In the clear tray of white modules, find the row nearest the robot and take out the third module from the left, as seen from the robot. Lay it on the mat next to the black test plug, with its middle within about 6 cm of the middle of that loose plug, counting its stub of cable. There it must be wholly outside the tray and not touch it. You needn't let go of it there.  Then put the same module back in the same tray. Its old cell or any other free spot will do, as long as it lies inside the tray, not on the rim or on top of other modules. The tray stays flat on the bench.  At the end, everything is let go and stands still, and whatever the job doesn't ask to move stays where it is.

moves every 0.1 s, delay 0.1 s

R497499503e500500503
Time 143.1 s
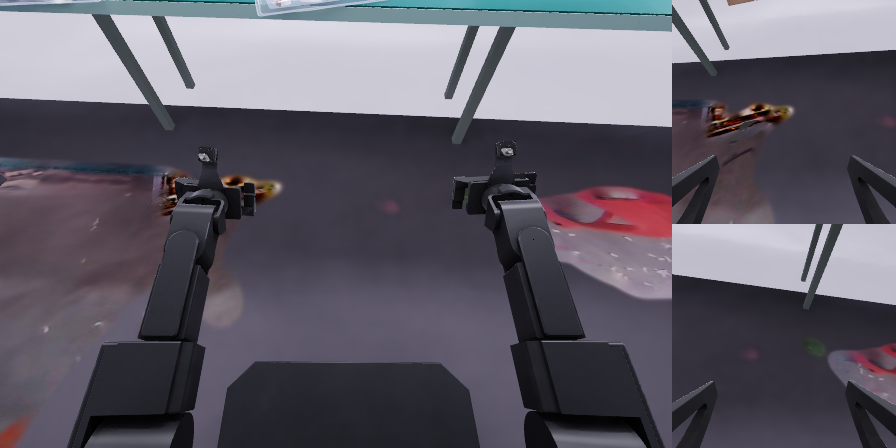C559 R579623355511551586599486496099e583603237 L441626353492553585599513501099e435603235

R486493511501497503500e500499511 L497498501
R470486521501494506500e501497522 L497498502
R456475533502491508500e502493537 L498498501
R444466540503488509500e503489548 L499498501
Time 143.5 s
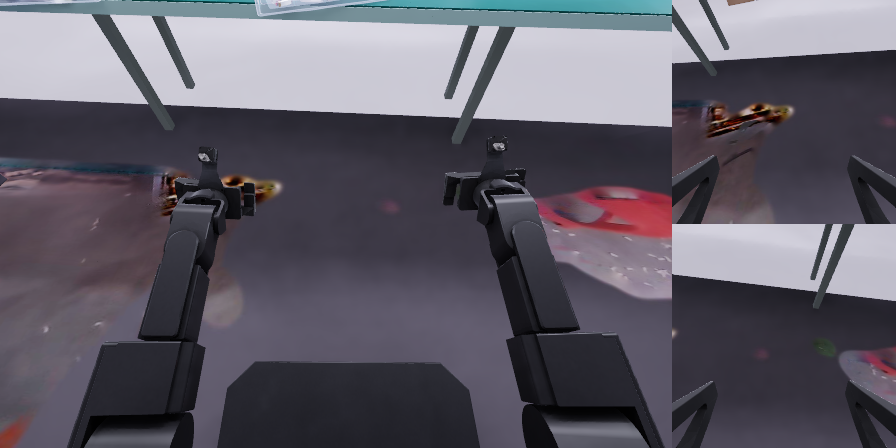C559 R568620360501552586600494503099e583601244 L441626353492553585599513501099e435603235

R438463541501487508500e504484554 L498498501
R433461539499485507500e504478559 L498499501
R427457536498482506500e503471563 L498499502
R428456530497482504500e503464565 L498498501
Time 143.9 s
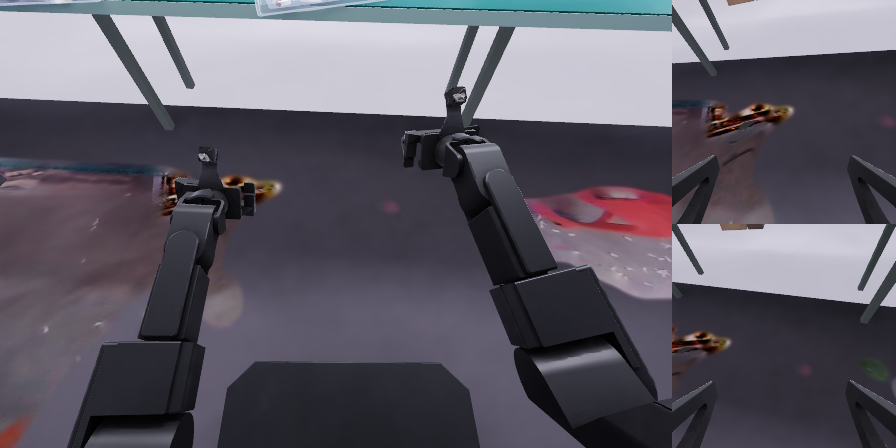C559 R540606374476552582597509523099e584593265 L441626353492553585599513501099e435603235

R432458524495482502500e503457565 L498498501
R438462517493482498500e502450563 L498498501
R448466513492484494500e501444560 L498498502
R460470509491486491500e501438555 L498499501
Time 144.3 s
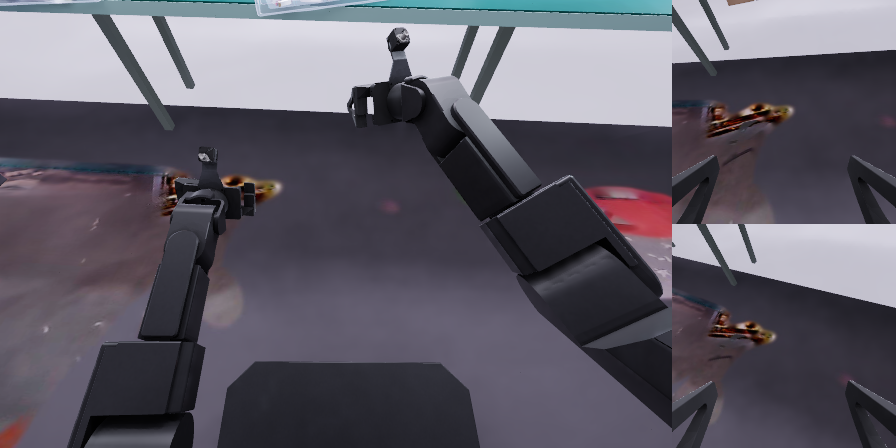C559 R513591380455561566588516545099e584575289 L441626353492553585599513501099e435603235

R473474507490488489500e500434548
R487478507490491487500e500433541
R500479508491495485500e499432534 L499498501
R511480509491498485500e499433527 L499498501
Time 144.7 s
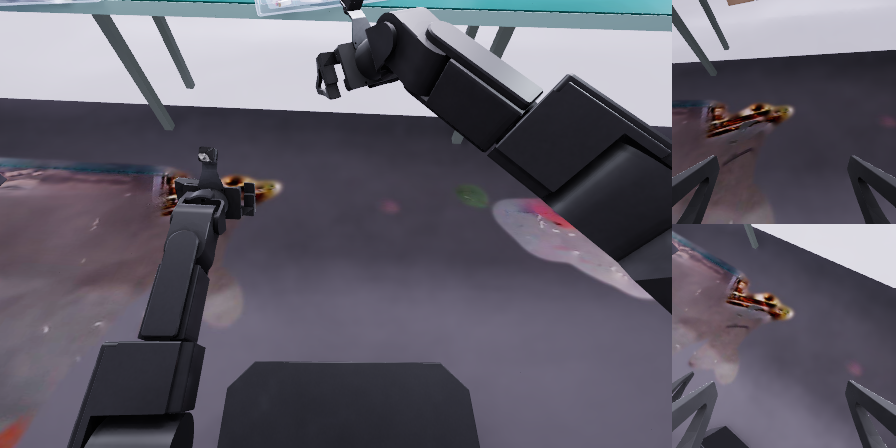C559 R503582380457577546582512556099e583550306 L441626353492553585599513501099e435603235

R519479510492501486500e499436520
R526479512493503486500e499441514
R528479510494504487500e499447509
R528479510495506490500e499454506
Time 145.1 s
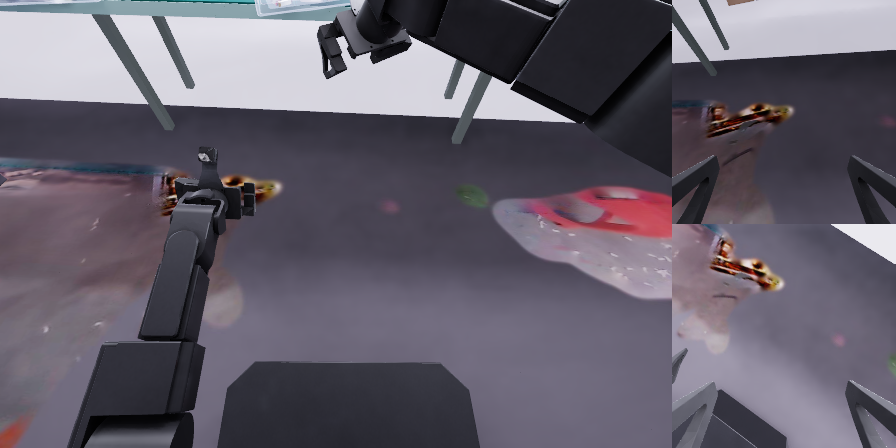C559 R510575382472589535584505553099e582528313 L441626353492553585599513501099e435603235

R525481509496505492500e500462503
R521485509498504494500e500472501
R515490507499503496500e500483500
R509494504e501492500
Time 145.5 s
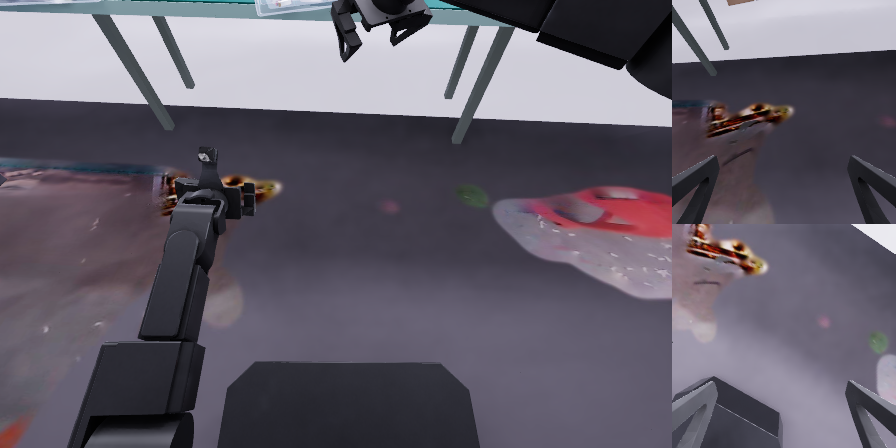C559 R516570383482593532587500549099e581517314 L441626353492553585599513501099e435603235

R505497503
R503496502
R503496502
R503496502
R503496502
R503496502
R502497502
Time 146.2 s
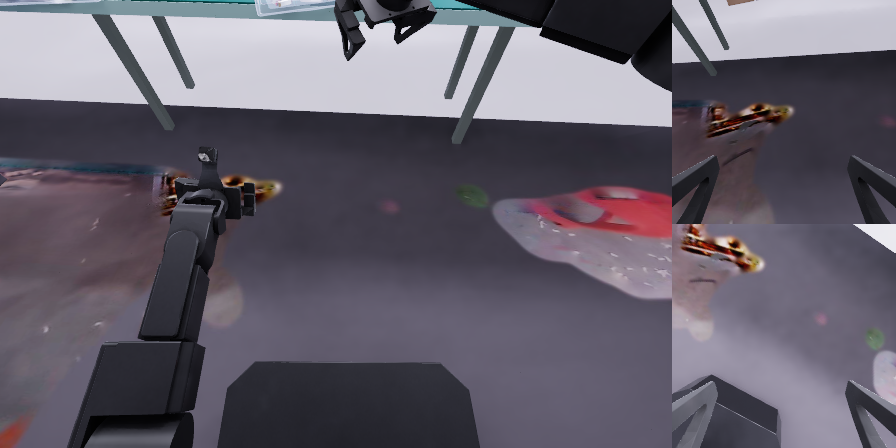C559 R517570384482593532587500549099e581516314 L441626353492553585599513501099e435603235

R501498501
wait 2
B505501501
B510502501
B515503500
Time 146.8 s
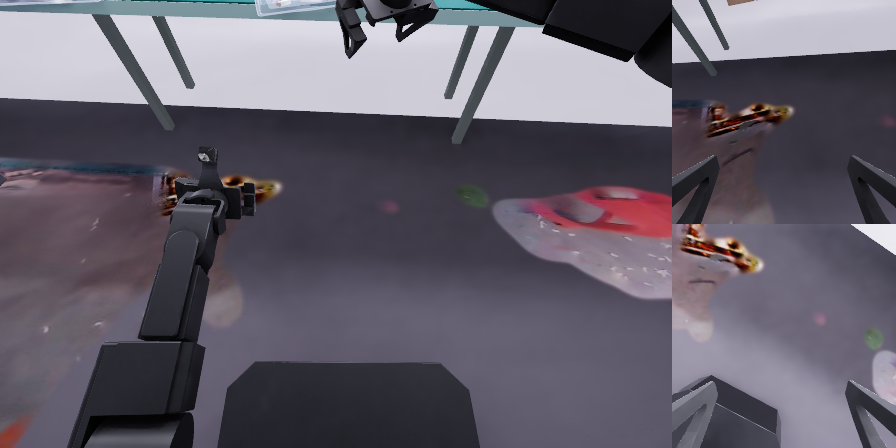C559 R517570384482593532587500549099e581515315 L441626354492553585599513501099e435603236

B518503500
B520504500
B520504500
B520504500
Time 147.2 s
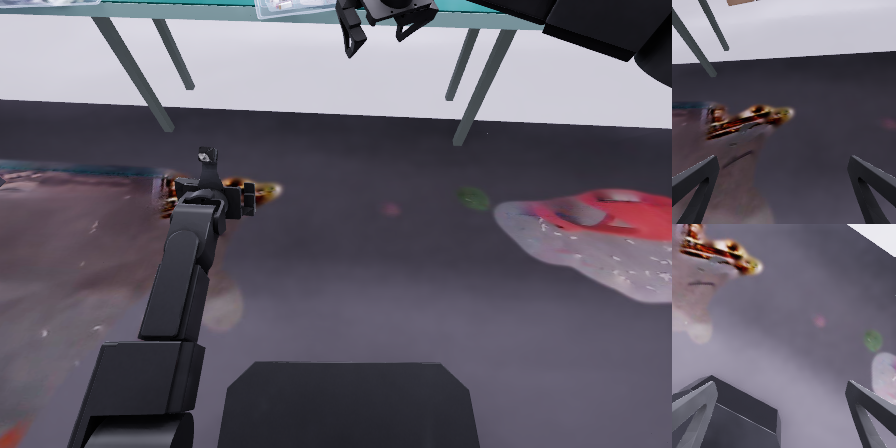C559 R516573384482593532587500549099e580518315 L440629354492553585599513502099e435607236

B520504500
B520504500
B520504500
B520504500
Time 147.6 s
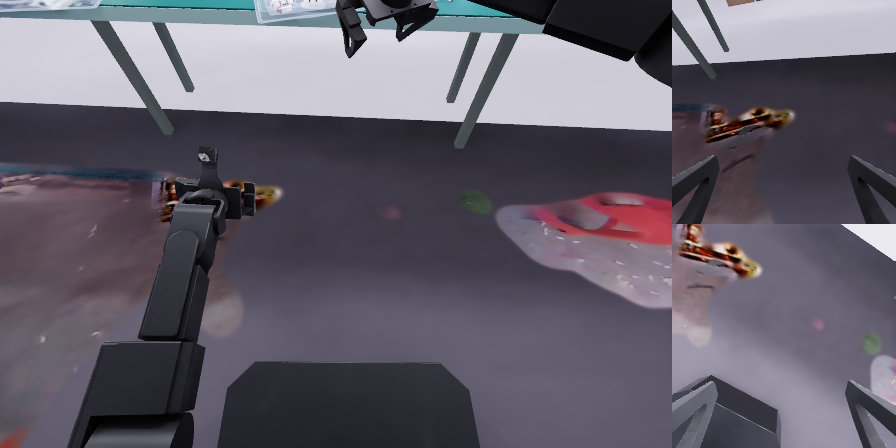C559 R520572384483593532588500548099e584518314 L444629354493553585599513501099e437606236

B521504500
B521505500
B521505500
B520505500
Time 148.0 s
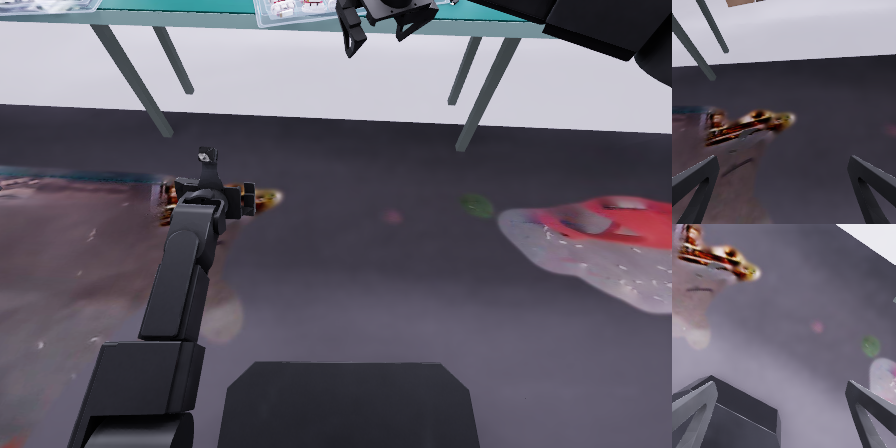C559 R514568388483593532588500548099e577513317 L437624357493553585599513501099e431602240

B520504500
B520504500
B520504500
B520504500
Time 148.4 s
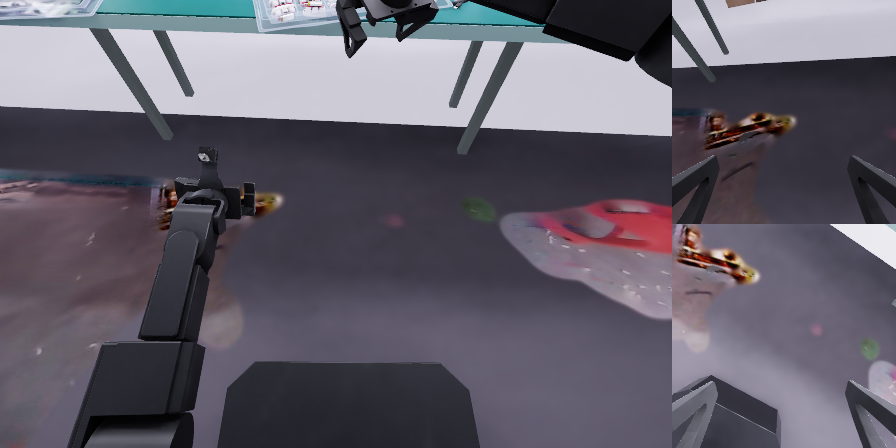C559 R516570381483593532588500548099e579516311 L439626351492553585599513501099e433604233

B520504500
B520504500
B521504500
B521504500
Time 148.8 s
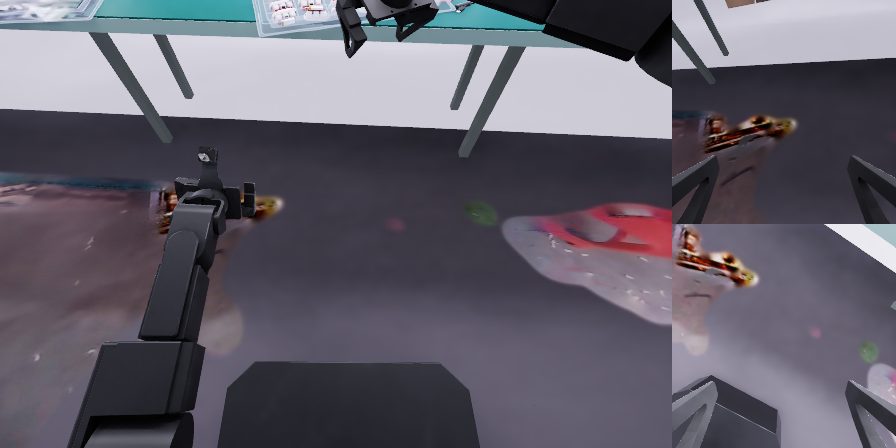C559 R519571385483593532588500547099e582517315 L442628355493553585599513500099e435605238

B521504500
B521505500
B520505500
B520505500
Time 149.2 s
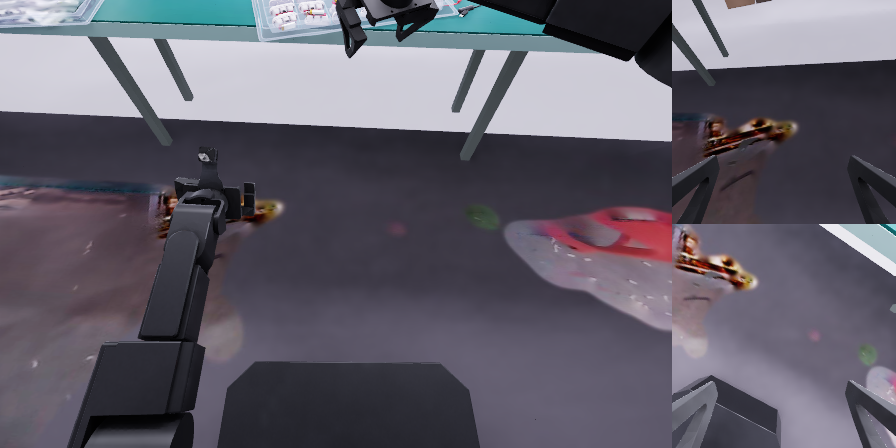C558 R516571387482593532588500548099e580517317 L439628356492553585599513501099e434605238

B520504500
B520504500
B520504500
B520504500
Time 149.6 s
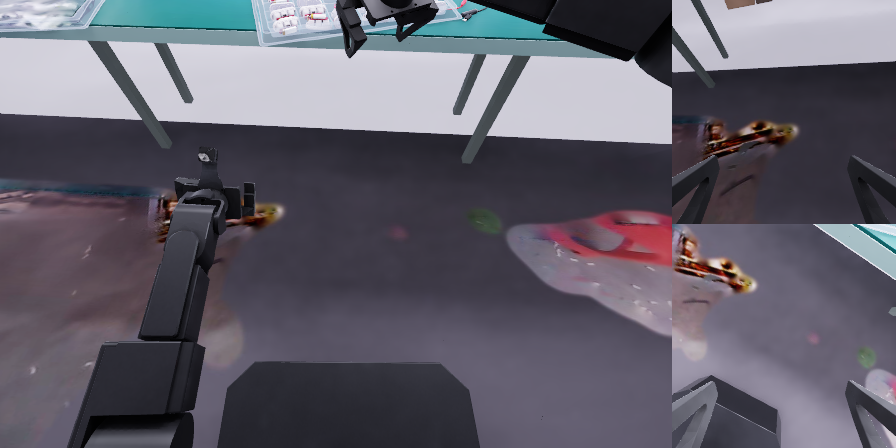C560 R516576385483593532589500546099e578522314 L439633356494553585599513499099e430610239

B520504500
B520504500
B520504500
B520504500
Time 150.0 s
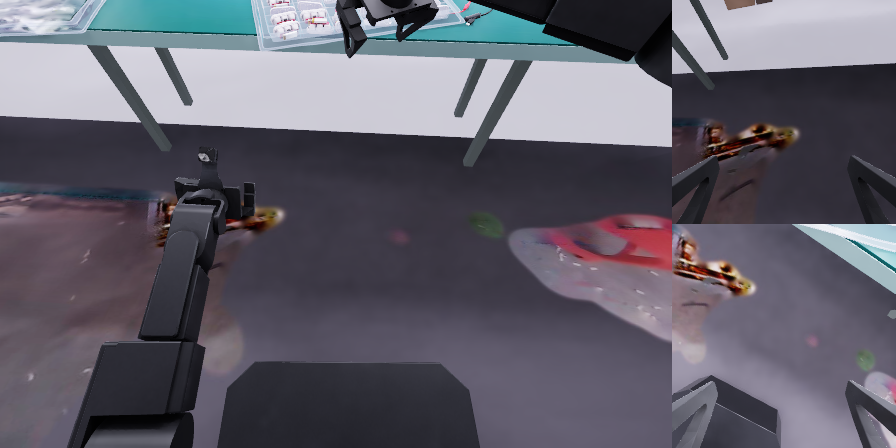C560 R515572382483593532588500548099e579518312 L438629352493553585599513501099e432606234

B521504500
B521504500
B521505500
B520505500
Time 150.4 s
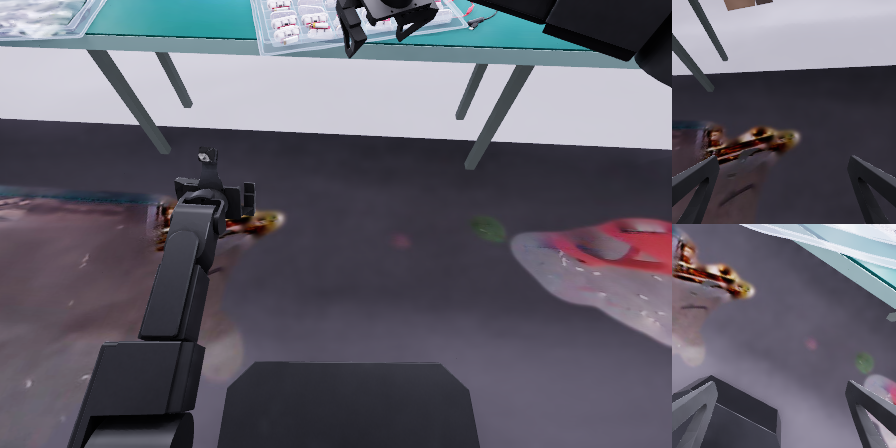C559 R517574381483593532588500547099e580520311 L440631351493553585599513500099e433608234

B520505500
B520504500
B520504500
B520504500
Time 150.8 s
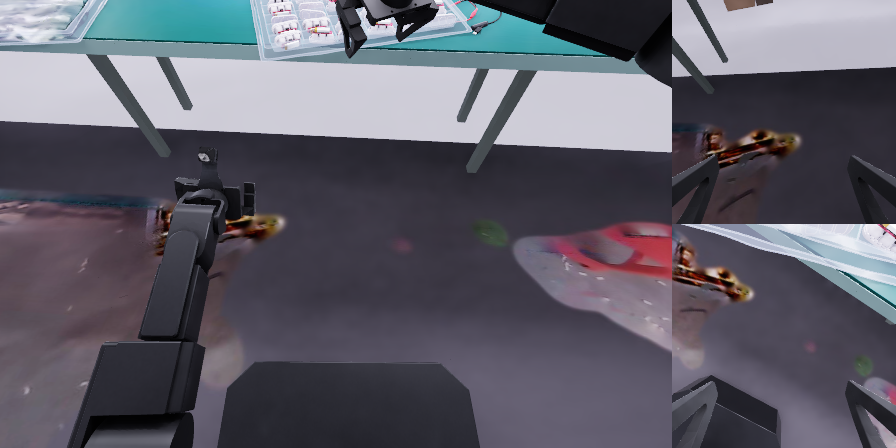C559 R514571386483593532588500547099e577517315 L437628356493553585599513500099e430605238

B520504500
B520504500
B521504500
B521504500
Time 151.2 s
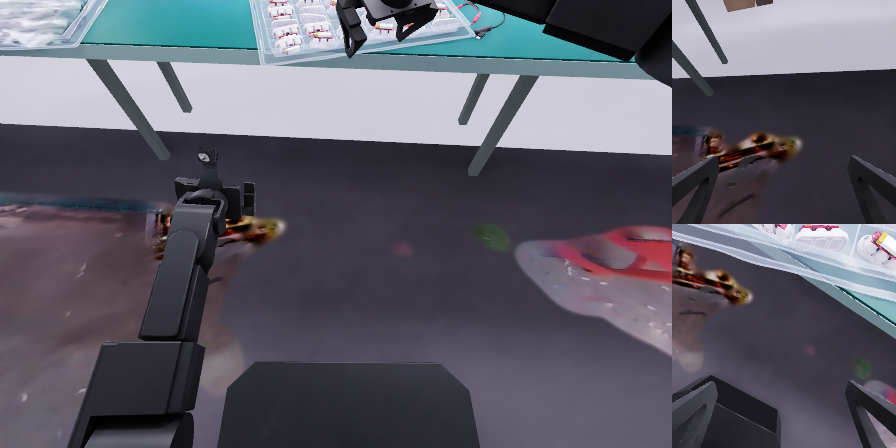C560 R519574382483593532588500548099e582520312 L442631352493553585599513501099e436608234

B521504500
B520504500
B520505500
B520505500
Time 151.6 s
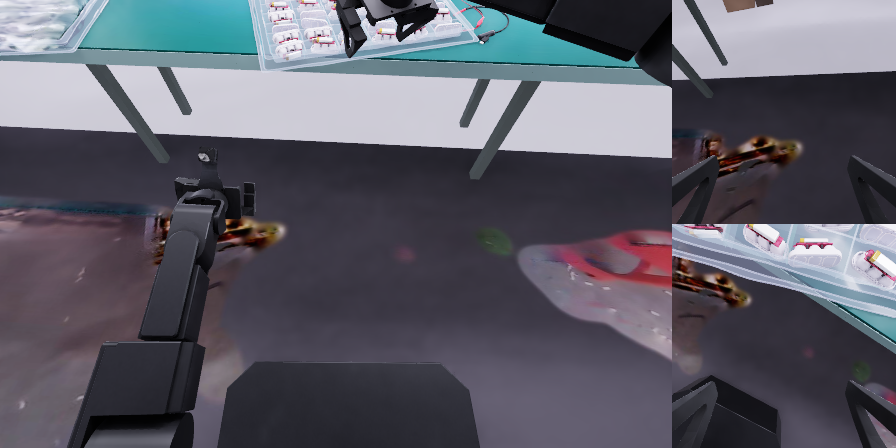C560 R518573385483593532588500548099e581519315 L441630355493553585599513501099e435607237

B520505500
B520504500
B520504500
B520504500
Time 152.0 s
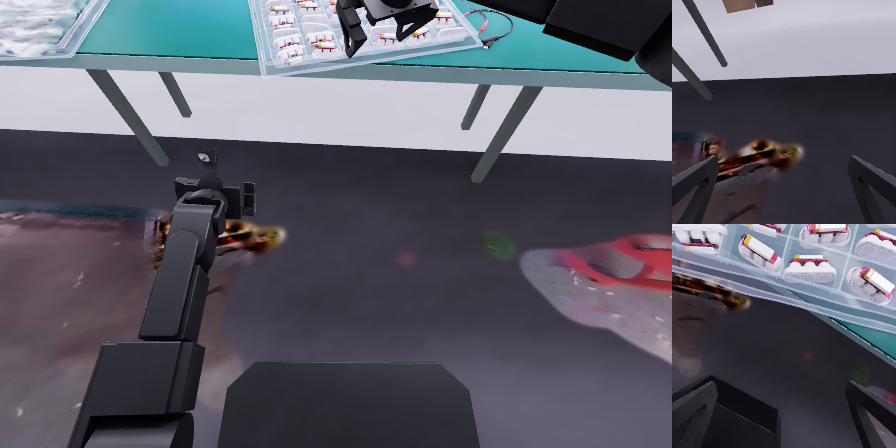C560 R514576382483593532588500547099e577522312 L437633352493553585599513500099e430610235

B521504500
B521504500
B521504500
B520504500
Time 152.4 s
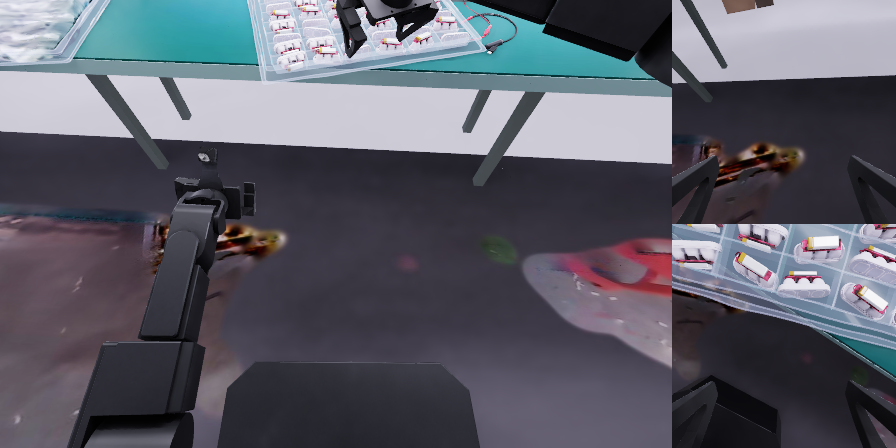C559 R514575386483593532588500547099e577521315 L437631356493553585599513500099e430609238

B520504500
B520504500
B520504500
B520505500
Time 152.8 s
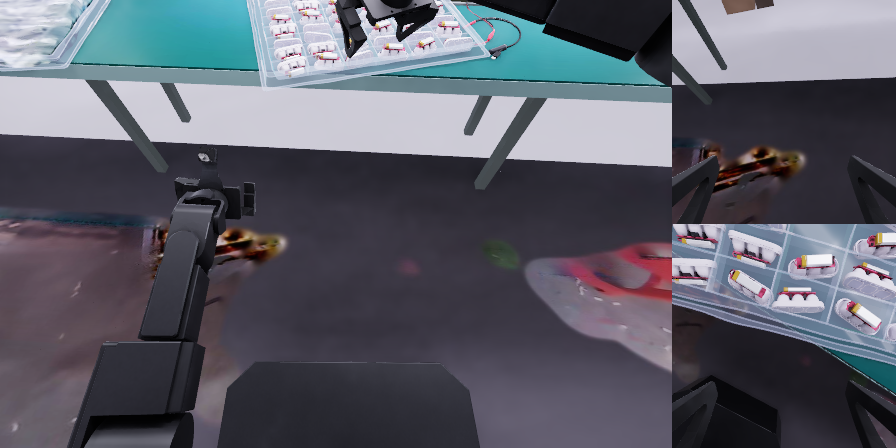C559 R516574384483593532588500547099e579519313 L439630354493553585599513500099e432607236

B520505500
B520505500
B521504500
B521504500
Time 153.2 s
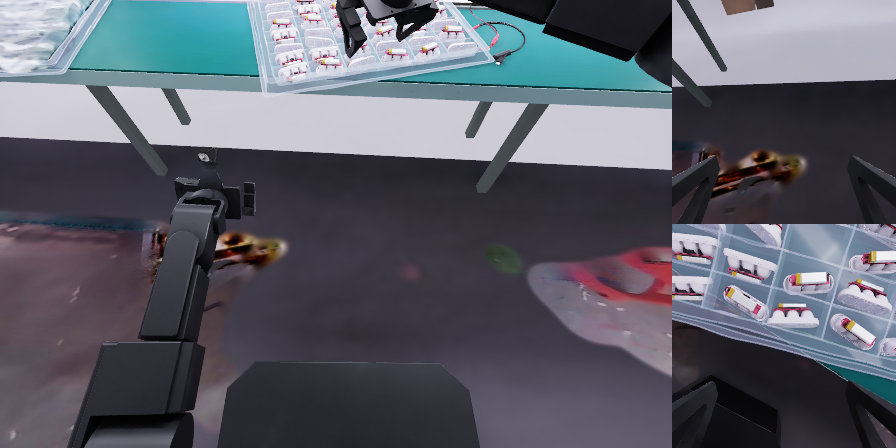C559 R515570383483593532588500547099e578516312 L438627353493553585599513500099e431604235

B521504500
B520504500
B520504500
B520504500
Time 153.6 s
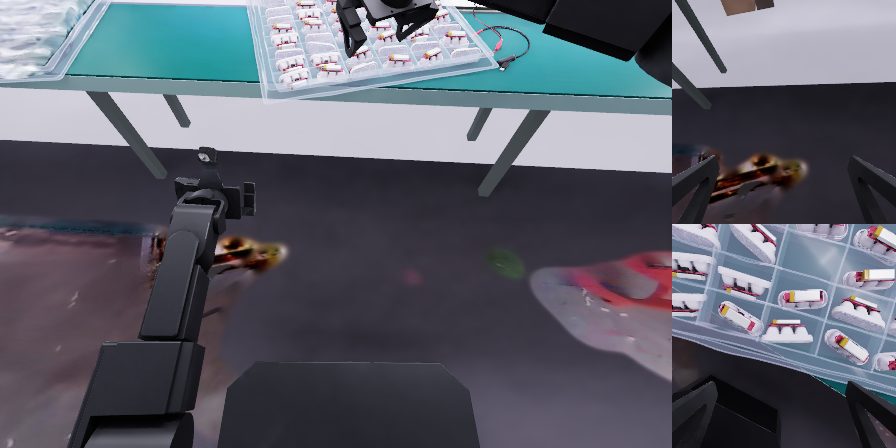C559 R517572383483593532588500548099e580518313 L440628353493553585599513501099e434606235

B515503500
B511503500
B506502500
hold
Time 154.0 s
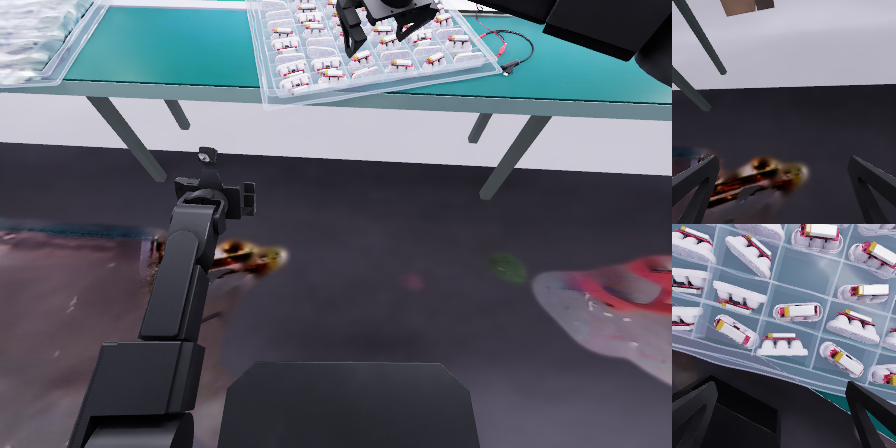C560 R516573381482593532587500549099e580519312 L440630350492553585599513501099e434607232

hold
hold
hold
R499507504501502500476
R497514506500503500476
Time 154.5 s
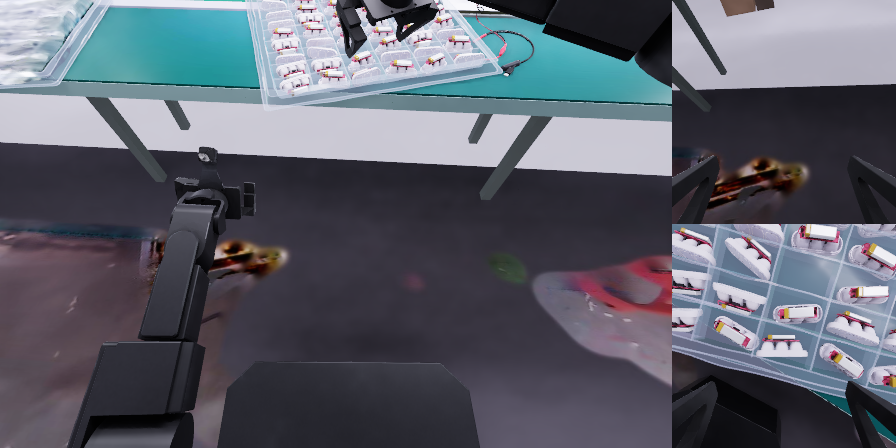C560 R516573381482593533588500548088e580519312 L440630350492553585599513501099e435607232

R497518506499503500487
R494517502
R493516499499501499500
R495514501
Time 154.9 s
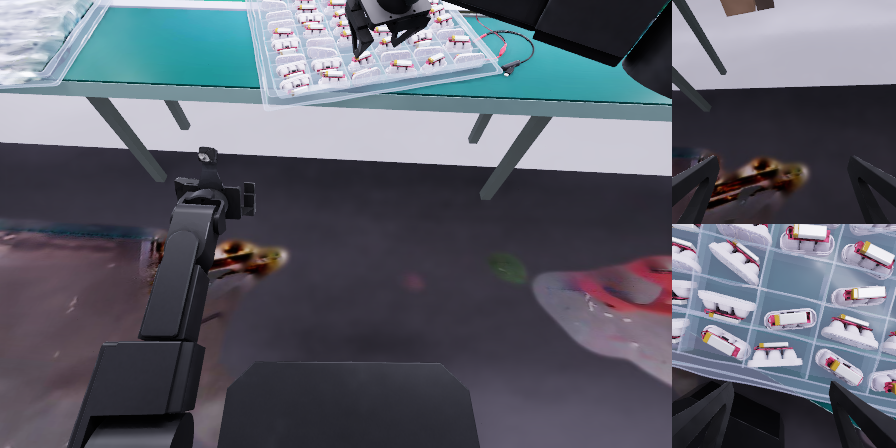C560 R517576384483593533590500544074e578520312 L440630350492553585599513501099e435607232

R495514501500501499500
R496516500
R495516500499501499500
R495515500
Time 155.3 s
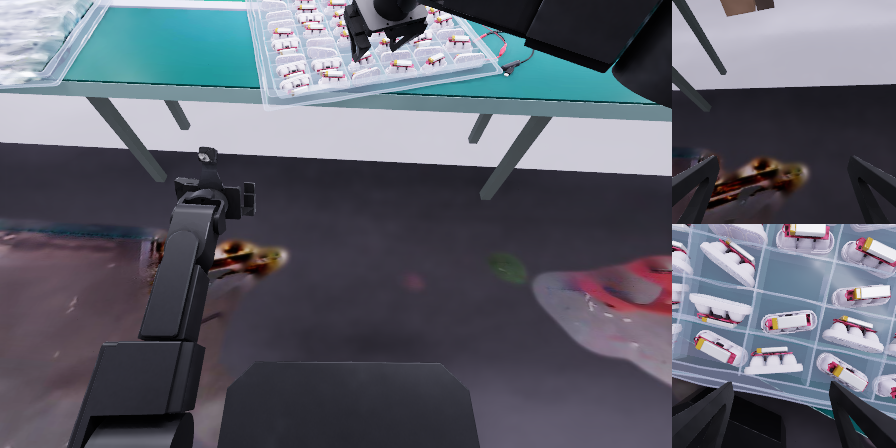C560 R517579385484593534591500542074e577522312 L440630350492553585599513501099e435607232

R494512500499501500500
R495510499
R496508499
R495506498
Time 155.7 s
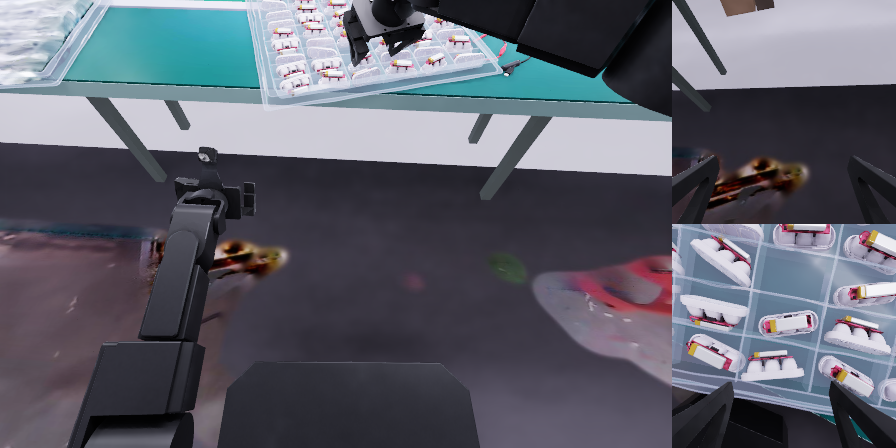C560 R517581385485593534591500541074e576523312 L440630350492553585599513501099e435607232

R495506498
R495506498
R495506498
R494506498
R495506498
R496505498
R497504499
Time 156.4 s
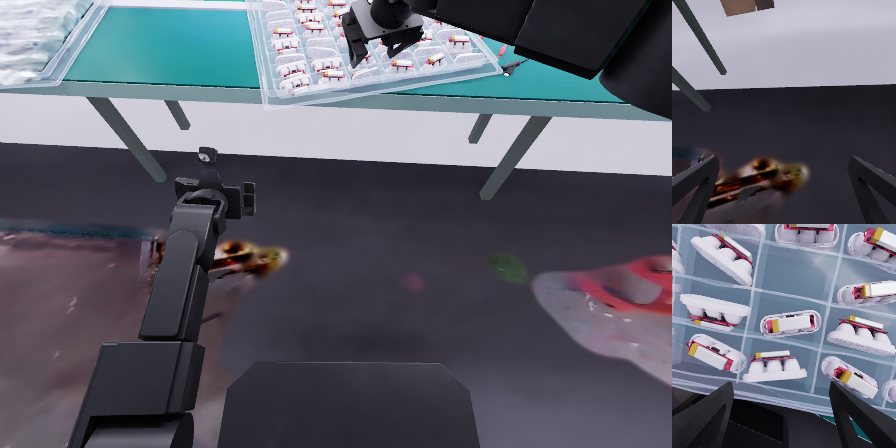C560 R516581385485593533591500541074e576523312 L440630350492553585599513501099e435607232

R497504499
R497504499
R497503499
R497503499
R498503499
R498502500
R498502500
R498502500
R498502499
R498502499
R498502499
R498502499
R498502499
R499502499
